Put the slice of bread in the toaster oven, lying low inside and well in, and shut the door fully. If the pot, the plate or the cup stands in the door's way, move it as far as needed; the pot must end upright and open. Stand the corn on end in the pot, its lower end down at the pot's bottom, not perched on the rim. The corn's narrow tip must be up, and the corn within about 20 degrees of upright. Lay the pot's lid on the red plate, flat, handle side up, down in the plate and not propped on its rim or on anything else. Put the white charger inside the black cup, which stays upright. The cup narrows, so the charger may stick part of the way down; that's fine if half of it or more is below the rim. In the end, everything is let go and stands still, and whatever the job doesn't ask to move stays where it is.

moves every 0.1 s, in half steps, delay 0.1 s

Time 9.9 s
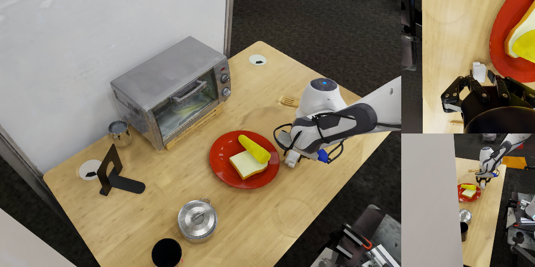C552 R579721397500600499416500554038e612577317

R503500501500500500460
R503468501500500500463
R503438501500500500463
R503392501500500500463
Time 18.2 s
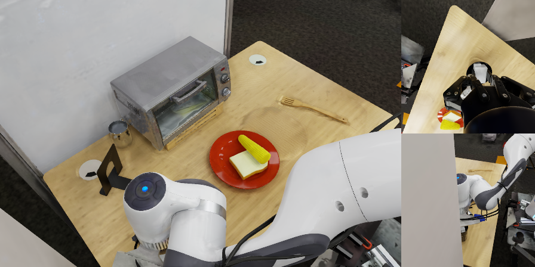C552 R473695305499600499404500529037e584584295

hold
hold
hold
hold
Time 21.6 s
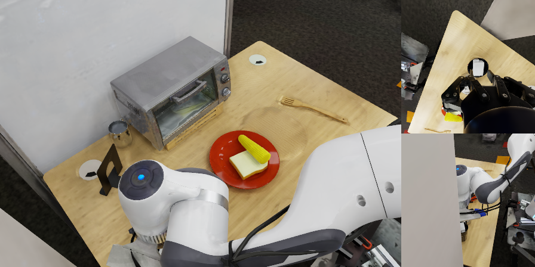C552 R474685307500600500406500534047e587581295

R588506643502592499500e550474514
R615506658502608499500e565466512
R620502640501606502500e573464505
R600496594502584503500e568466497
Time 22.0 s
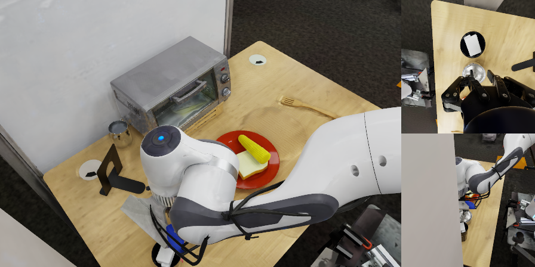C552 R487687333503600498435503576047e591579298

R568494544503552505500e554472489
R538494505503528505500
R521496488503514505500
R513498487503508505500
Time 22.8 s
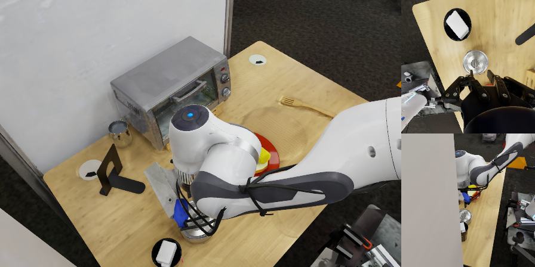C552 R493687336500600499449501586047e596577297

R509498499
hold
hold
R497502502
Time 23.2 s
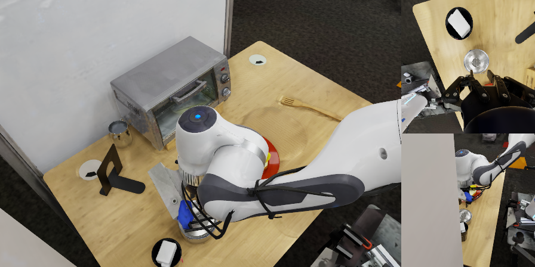C552 R494686336500600499449500586047e598576297

R496502500
R496502500
R496502500
R495502503
R495502503
R495502503
R495502503
R495502503
R495502503
R495500503
R495500503
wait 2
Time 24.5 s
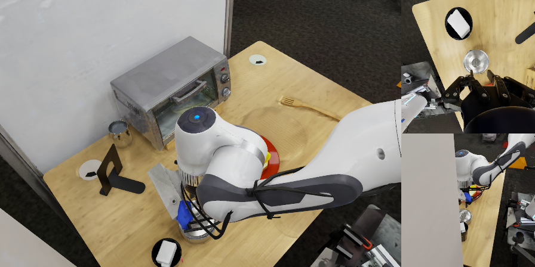C552 R494686336500600499449500586047e598576297

hold
hold
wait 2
R502528499502496499493
R500556500502492499493
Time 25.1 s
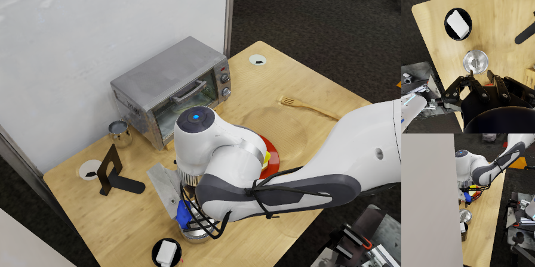C552 R493687336500600499449500586043e596577297

R497584499502490499494
R499602498500488500500
R501590497500488500500
R502578496500490500500
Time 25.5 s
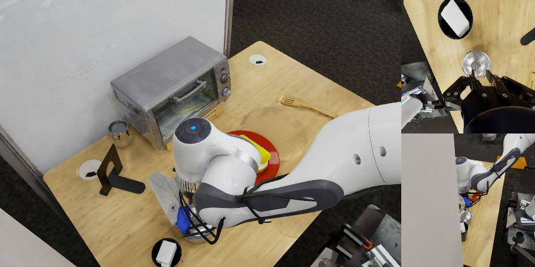C552 R492701337501600499446501584040e591580299

R502566496501492502500
R504552495501494502500
R506544494
R506528494
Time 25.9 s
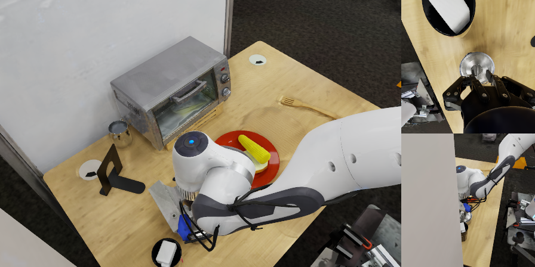C552 R492708337501600499445501584040e588582300

R506516494
R506506494501496502460
R508502493501496502460
R508500493501496502463
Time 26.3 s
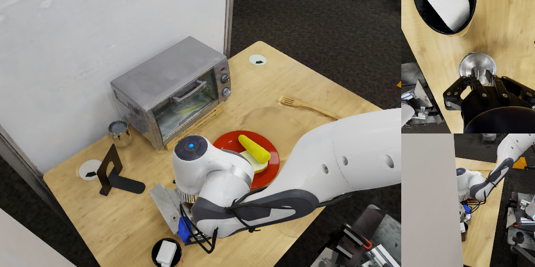C552 R492710337501600499445501583023e586583301

R508500493501496502472
R508498493501496502482
R509498495501498502492
R510484497
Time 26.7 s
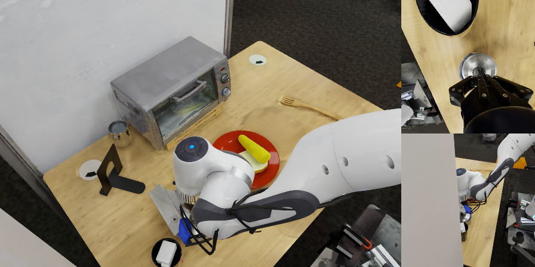C552 R492710336500600499444500583004e587582301

R509470499
R507450500
R505434501
R507444500
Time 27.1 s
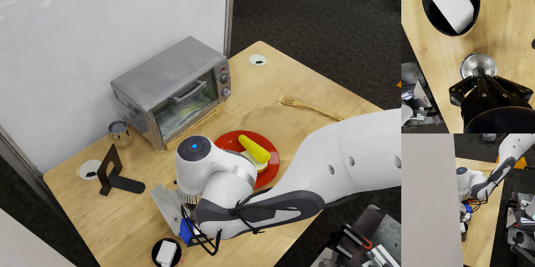C552 R492705336498600500444499583004e589581300

R509458499
R509476499
R510488501
R510494501
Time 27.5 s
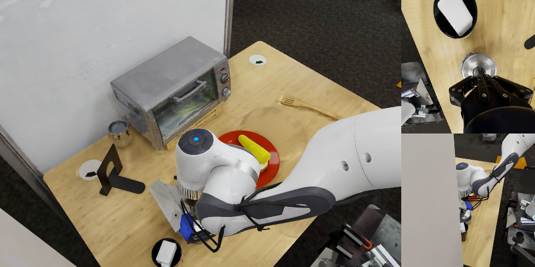C552 R492702336498600500444499583004e591580299

R508494502
R505492501
R502492503
R499492503
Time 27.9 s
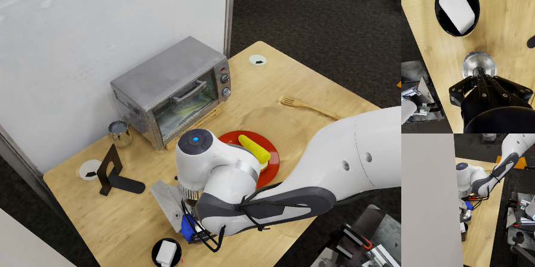C552 R493702336500600500444500583004e591579299

R497494502
R494498501
R494500501
R496502500
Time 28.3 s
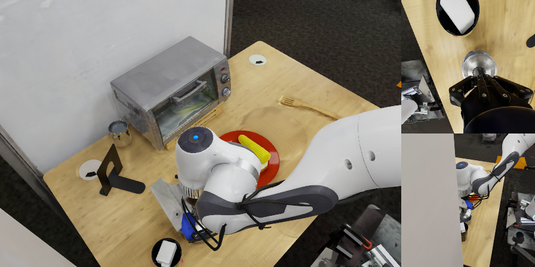C552 R493701336500600500444500583004e592579299

R496504500
R497504502
R497504502
R497504502
R498504501
R497504499
R497504499
hold
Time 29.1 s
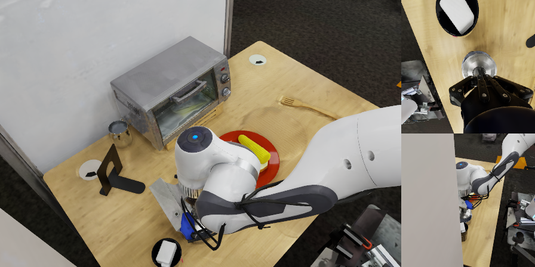C552 R493701336500600500444500583004e592579299

hold
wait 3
R530498508500498500496
R559498516500494500496
R559498516500494500496
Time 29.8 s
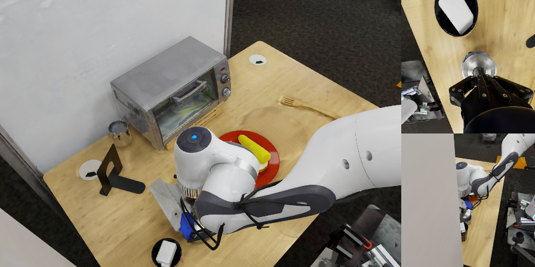C552 R494702337500600500444501583004e592579299

R579494516500490500496
R591490516501488502496
R605490517502486503496
R614490520501486506496
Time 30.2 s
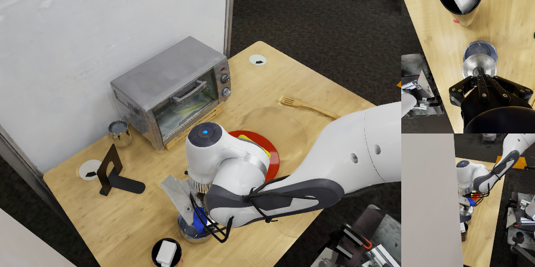C552 R505702341503600499440503580004e597577299

R617492521501486506496
R618494518501486506496
R587494509501488506496
R581510508502488508496
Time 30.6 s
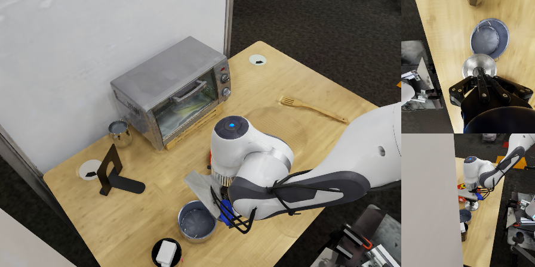C552 R519702345503600499437503577004e604574298

R577526508502488508496
R581538510501488506496
R562554507501490506496
R540560504501492506496
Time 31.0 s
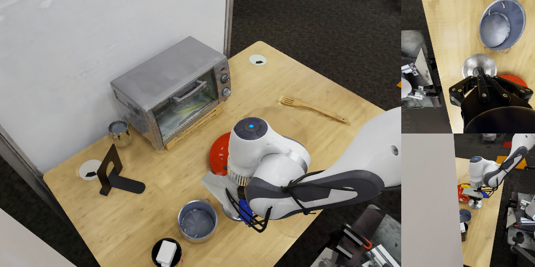C552 R528708347503600499434503575004e607573298

R521560499501494506496
R509554499501496506496
R503548501501496506496
R501542502501498506496
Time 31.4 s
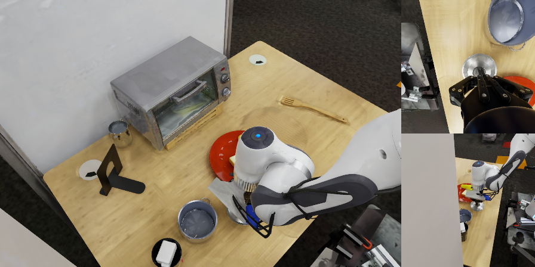C552 R529715347503600499433502574004e604574299

R501534502501498506496
R500528500
R502524499
R502522499
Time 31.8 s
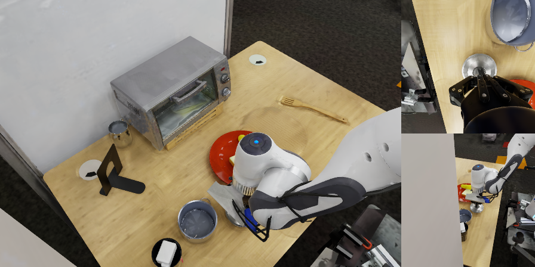C552 R529720347502600500433502574004e601576301

R502522499
R503520498
R502514496
R502508496
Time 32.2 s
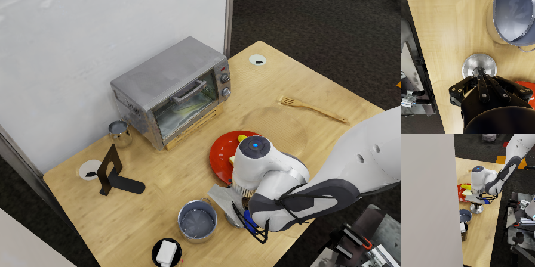C552 R529723347502600500433502574004e599576302

R501504497499498505531
R501500497499498505531
R501500497499498505531
R503502498500498504521
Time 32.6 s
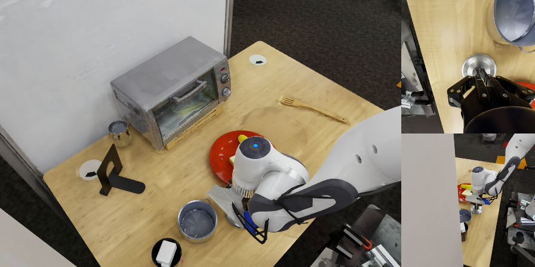C552 R529723347501600500433501574023e599577302

R505502497499500503512
R505500497
R503498498
R502496499
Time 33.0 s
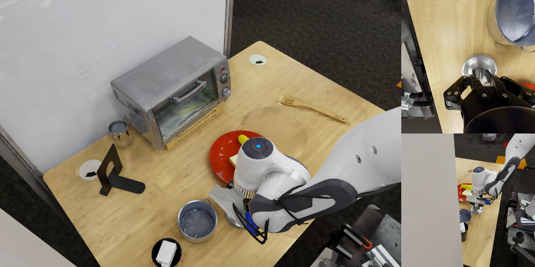C552 R529724347500600499433501574035e599577302

R502496499
R501496497
R501496497
R501496497
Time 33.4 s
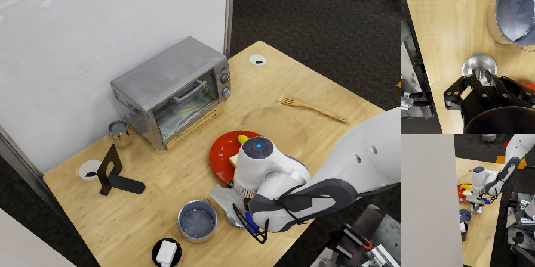C552 R529724347500600499432501574035e599577302

R502496499
hold
R503466498
R505436497
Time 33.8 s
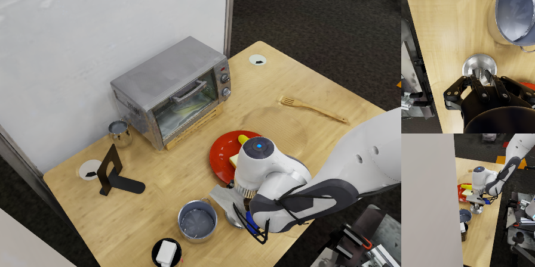C552 R529723347500600500432500574035e601576301

R509402507497492499540
R511380519495484499540
R515402545490470499540
R514432566486460499531
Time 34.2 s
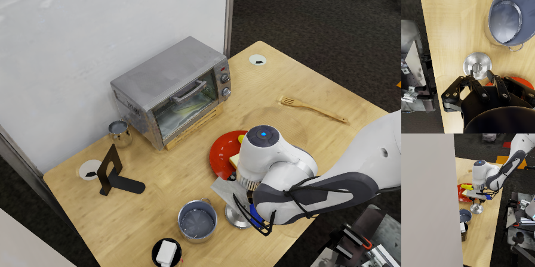C552 R530709349499600498428500569056e607573299

R513466581483454499522
R509490590480452498513
R504502593480450498500
R501508595479448496500
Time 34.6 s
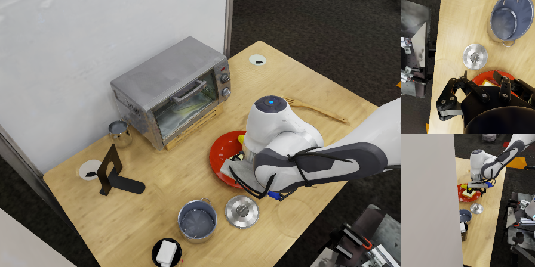C552 R533703359498599490414503550078e610573300

R497510597479448496500
R495512598479448496500
R496512600479448496500
R496512600479448496500
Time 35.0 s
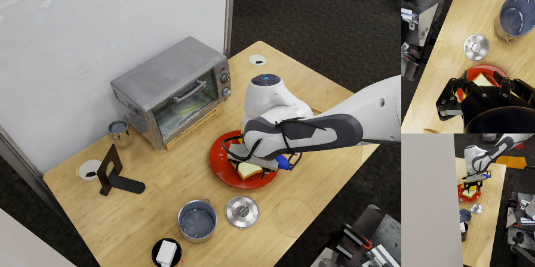C552 R535701372502598480403506522078e603577308

R499512600479448496500
R499512600477448497500
R500512602477448497500
R499514603477448497500
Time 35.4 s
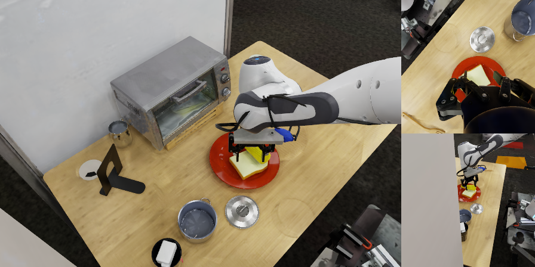C552 R537700384507596473400506495078e597583317

R499516603479448496500
R501516604479448496500
R500520579485462495500
R504520577487464494500
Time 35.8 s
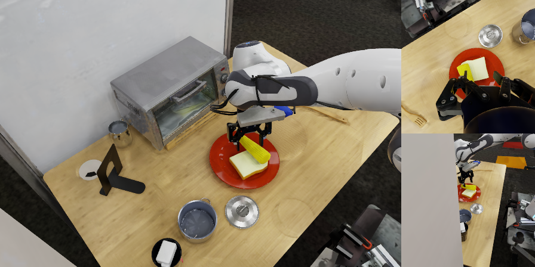C552 R537699395512594467404502472078e592590326

R505520571488466491500
R507516570488468491500
R507518559490476492500
R508520556491480493500
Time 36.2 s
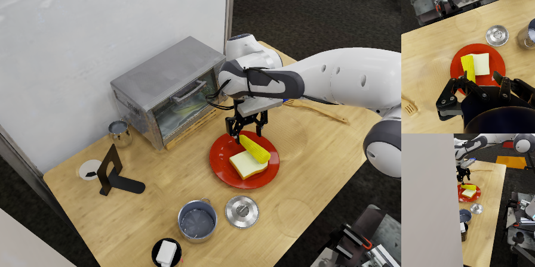C552 R537699401517592464409501459078e589596331

R509520550493482492500
R511520547493484492500
R512520544495484491500
R511520542496486493500
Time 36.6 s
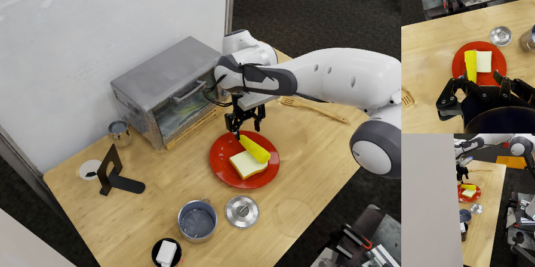C552 R537699405520591463413499451078e588601335

R513520541496486493500
R512520539494488494500
R513520534496490493500
R513520530498494492500
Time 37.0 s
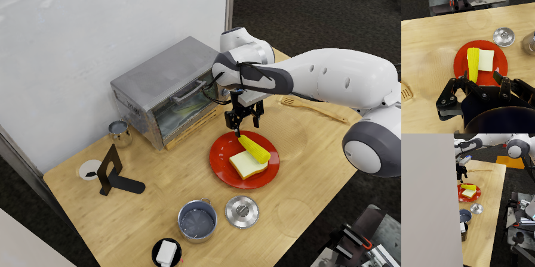C552 R537699408521590463416498446078e587605337

R513522525498496492500
R512520521498498492500
R513520518498498492500
R515520517499500491500
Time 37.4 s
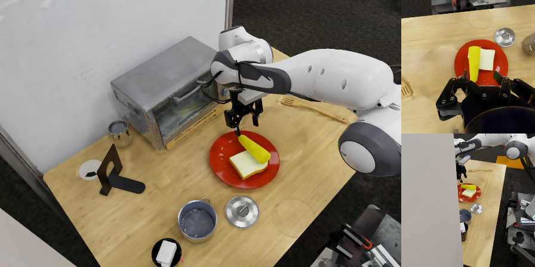C552 R538699410524590462417498444078e586608339

R511520514500500493500
R504514511
R500504507
R497496502
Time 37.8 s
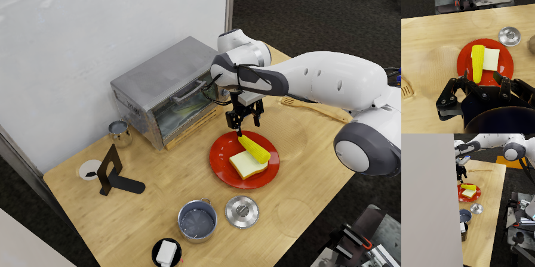C552 R539702411526589462417500443078e586610341

R497494499
R498494497
R500498496
R501498495
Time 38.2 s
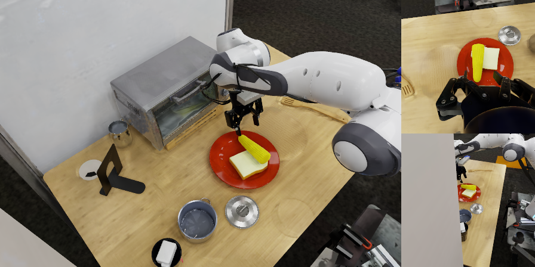C552 R538701412526589463417500444078e586611341

R502500496
R502500496
R502500496
R502500496
R502500496
R502500496
R502500496
R502498496
R502498496
hold
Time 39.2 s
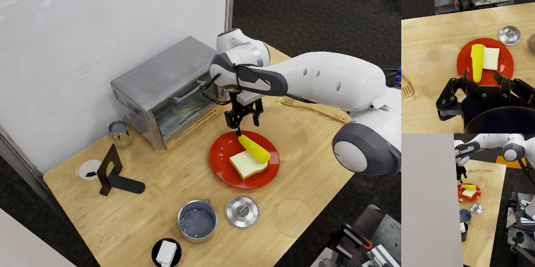C552 R539702411526589462417501444078e586611341

hold
hold
hold
hold
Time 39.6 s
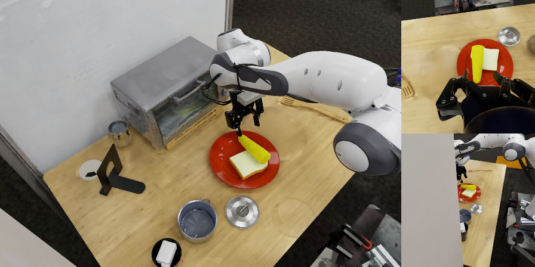C552 R539701411526589462417501444078e586610341

R499502503
R498504504
R499502505
R500530500
R503558493
R505578488
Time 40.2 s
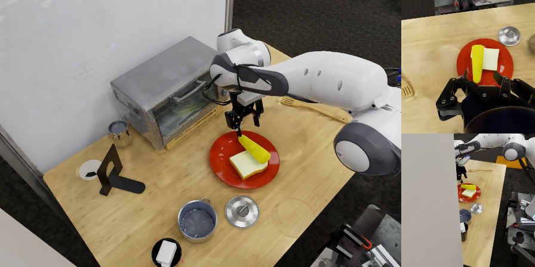C552 R539703411526589463417501444078e586610341

R507586484
R505576488
R504562491
R501540497498500501460
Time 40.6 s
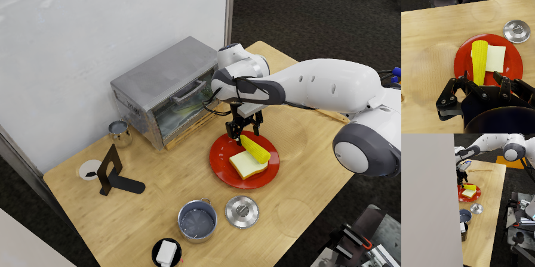C552 R540715408526589463417501444077e585610341

R498522501499500503460
R495510503499500503460
R493506504499500503460
R493504504499500503460
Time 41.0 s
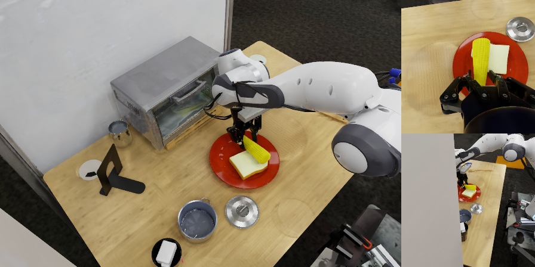C552 R541717408526589463417501444042e585611341

R493502504499500503460
R495502503499500503463
R495502503499500503466
R495470503499500503466
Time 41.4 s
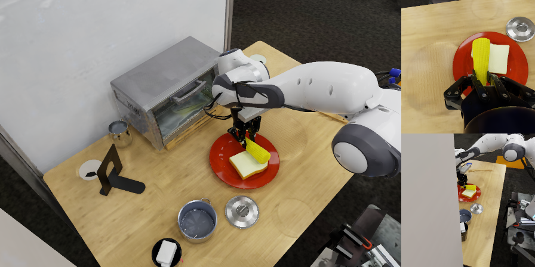C552 R541717408526589463417501444034e585610341

R495436503499500503466
R495390503
R499350498
R504326495
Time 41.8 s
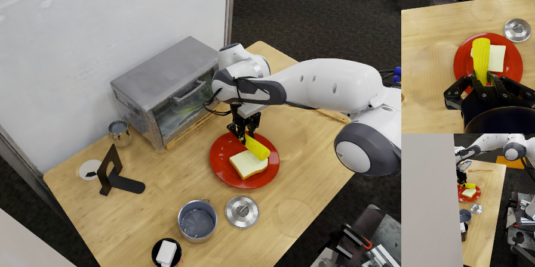C552 R539707409525590464417500444034e586608339

R506320494
R508372493
R509426495
R509472495495500496490
